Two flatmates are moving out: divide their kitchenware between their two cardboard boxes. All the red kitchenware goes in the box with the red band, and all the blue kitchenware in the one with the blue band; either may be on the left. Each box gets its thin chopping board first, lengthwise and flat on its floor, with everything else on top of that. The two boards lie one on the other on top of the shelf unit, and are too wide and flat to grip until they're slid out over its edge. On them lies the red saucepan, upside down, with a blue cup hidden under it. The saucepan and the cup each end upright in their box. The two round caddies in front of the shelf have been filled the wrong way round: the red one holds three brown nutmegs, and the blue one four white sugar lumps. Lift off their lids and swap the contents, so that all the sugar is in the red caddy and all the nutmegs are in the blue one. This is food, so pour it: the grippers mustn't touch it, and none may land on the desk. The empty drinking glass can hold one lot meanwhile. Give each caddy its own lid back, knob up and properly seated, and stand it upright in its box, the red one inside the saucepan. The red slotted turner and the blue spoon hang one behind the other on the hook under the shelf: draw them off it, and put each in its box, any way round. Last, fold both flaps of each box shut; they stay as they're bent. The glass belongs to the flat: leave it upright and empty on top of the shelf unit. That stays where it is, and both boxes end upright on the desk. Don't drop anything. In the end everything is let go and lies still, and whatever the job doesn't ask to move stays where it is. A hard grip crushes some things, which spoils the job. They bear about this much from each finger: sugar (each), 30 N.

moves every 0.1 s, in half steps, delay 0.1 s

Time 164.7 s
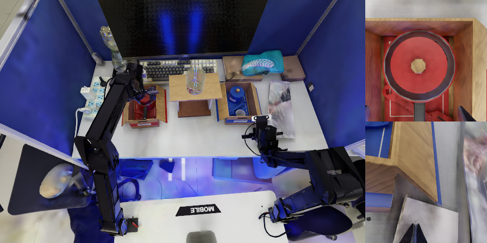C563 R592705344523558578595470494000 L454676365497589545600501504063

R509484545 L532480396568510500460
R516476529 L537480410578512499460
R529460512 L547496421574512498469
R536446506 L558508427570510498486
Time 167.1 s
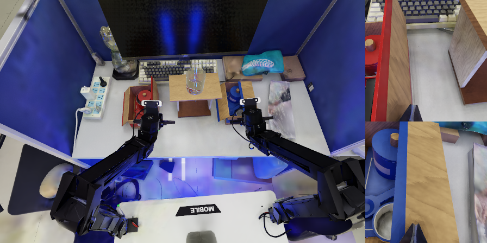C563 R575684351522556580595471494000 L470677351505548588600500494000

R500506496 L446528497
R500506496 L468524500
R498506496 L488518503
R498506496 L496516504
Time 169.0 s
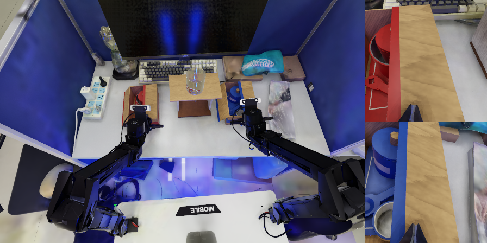C563 R575684349522558579595470495000 L460683348505549587600501494000

R448478429502500502500 L454478425500498502500
R413494441511490521500 L422496435497488518500
R401498472526486540500 L403514454492480534500
R395518508531482550500 L397542480488476541500
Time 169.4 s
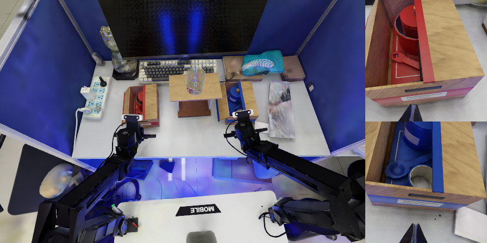C563 R563689335511562578597477504000 L447685335495554584599511499000

R394526530533480552500 L402554498488476541500
R423534544528490538500 L433568518496484526500
R447536551525496526500 L458568530505492512500
R468516560521502515500 L477542545510498503500
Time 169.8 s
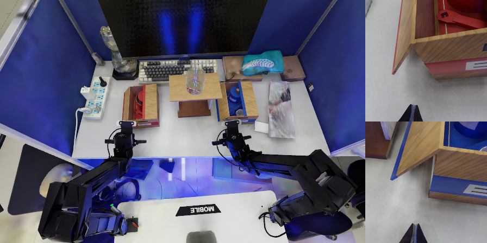C563 R550703336493559581599494512000 L434699334476559577595529507000

R476492569521502513500 L485514555512500501500
R500500500500500500500 L500500500500500500500
R500500500500500500500 L500500500500500500500
R502500494 L498498506
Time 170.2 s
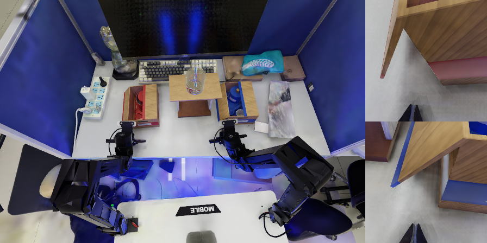C563 R548707339492557582599496513000 L432706337475560576595530507000

R497498512 L497490518506500500500
R500498504 L500490508
R500498504 L500490508
R493488514512502505500 L501482514512500497500
R489478523521504511500 L501472522520502497500
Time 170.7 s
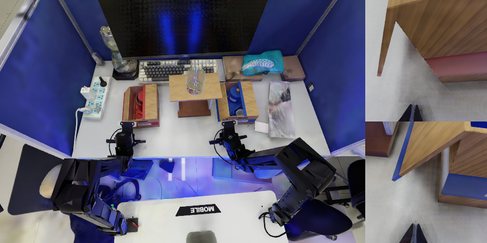C563 R548707339492557582599496512000 L432706337475560576595531508000

R488476539519504509500 L500470532518502497500
R487474549514502507500 L500474538512500499500
R491474558510500505500 L497482546506500500500
R494474562510500505500 L495488548
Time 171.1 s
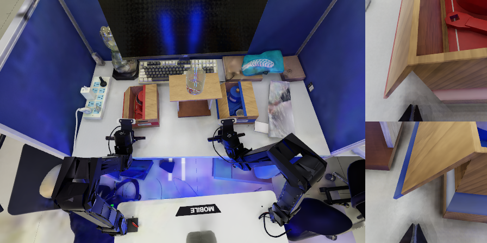C563 R546707345491554584599498511000 L432703343475555580595529509000

R483460551510502503500 L486476537
R472444538510502503500 L478462525
R462422526512502505500 L467442512
R459402524514504505500 L459424510506500500500
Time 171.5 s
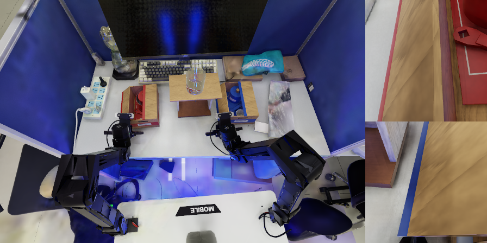C563 R544705349491556582599497513000 L429700347475557579595529509000

R473386522516506505500 L473406508508500500500
R493374524516508505500 L490400507506502500500
R529378522516508505500 L524404507
R551386519516506505500 L550410509
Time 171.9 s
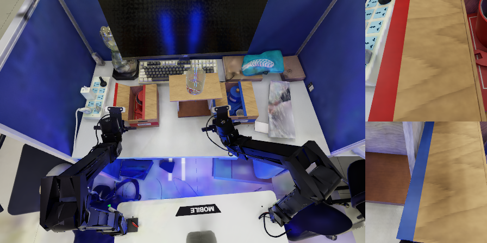C563 R540689349490556582599498514000 L425684347475556579595530509000

R575410521516506505500 L574432510
R585428519516504505500 L582450509506498496500
R583460519514504503500 L580484509504496496500
R573478518516502503500 L574502508504496496500
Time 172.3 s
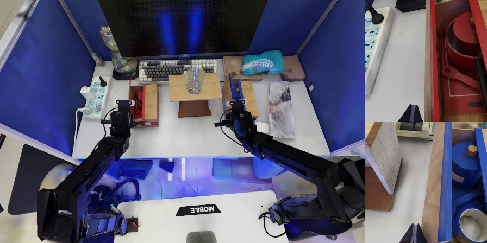C563 R553682349491556582599499512000 L438677348477556580595530507000

R551494519516502501500 L550520509504496498500
R531492522518500503500 L531522510506496498500
R517496519514502501500 L513512511508496498500
R513502515510504499500 L506506508508496498500
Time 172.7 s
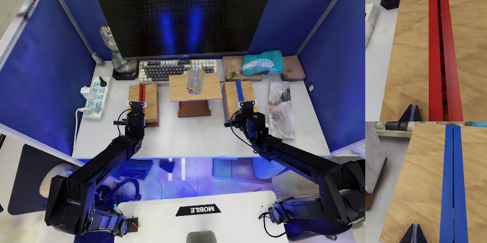C563 R561684350489553584599501513000 L447682349476556579595530507000

R512500509506504496500 L504496508508498498500
R510500505504504496500 L502492506506498498500
R510488495 L502482494
R511476485 L503472486
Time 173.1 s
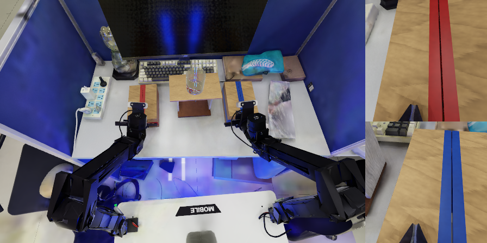C563 R562684351489550586599501513000 L448683349476555580595530508000

R523448451498506496540 L507444452505506486540
R534418428496508498540 L511420424506512474540
R541392416498510500540 L520408407504520464540
R545390411498510500540 L522412399502524462540
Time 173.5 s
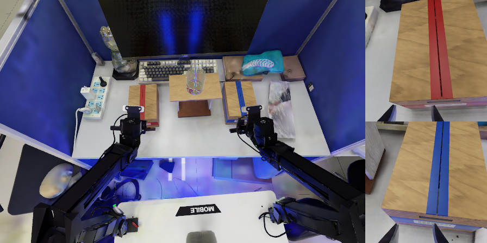C563 R567675336492558581599499511043 L450670336488555582598518502043

R538410428500510500540 L519434415500520468540
R529428450502508498531 L518452437499516476531
R517452481504506498514 L510478469499508486515
R508460504510506501500 L505488490500504494505
